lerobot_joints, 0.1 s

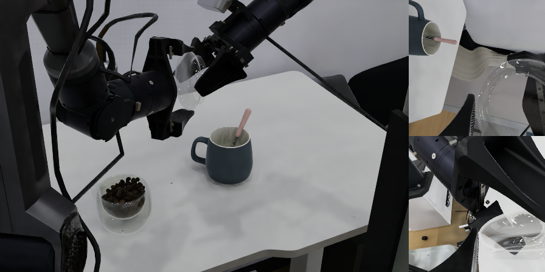R joints 21 104 -58 76 57 -108, 276 5 284, -7 85 -53, 97 -7 -23, 91. L joints -34 98 -24 23 -56 -104, 276 16 284, 55 -80 -24, 23 -13 96, 91. Camera -435 326 669, 76 -37 -53, -43 -90 0
{"right_j1.pos": 20.8, "right_j2.pos": 104.3, "right_j3.pos": -57.7, "right_j4.pos": 76.3, "right_j5.pos": 56.7, "right_j6.pos": -108.0, "right_grip.pos": 91, "left_j1.pos": -34.2, "left_j2.pos": 97.6, "left_j3.pos": -24.3, "left_j4.pos": 23.3, "left_j5.pos": -55.7, "left_j6.pos": -104.2, "left_grip.pos": 92}

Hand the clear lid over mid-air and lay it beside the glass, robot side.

{"right_j1.pos": 20.8, "right_j2.pos": 104.3, "right_j3.pos": -57.7, "right_j4.pos": 76.3, "right_j5.pos": 56.7, "right_j6.pos": -108.1, "right_grip.pos": 55, "left_j1.pos": -34.2, "left_j2.pos": 97.6, "left_j3.pos": -24.3, "left_j4.pos": 23.3, "left_j5.pos": -55.7, "left_j6.pos": -104.1, "left_grip.pos": 51}
